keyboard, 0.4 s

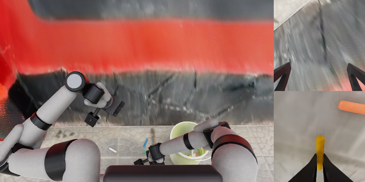R 104 1037 376, 10 100 3, -33 1 94, 9. L -118 638 495, -1 82 57, -83 -33 46, 89. Camera 1050, 0 75 66, 100 0 0

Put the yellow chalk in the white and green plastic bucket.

R> d2 r8 w1 x9
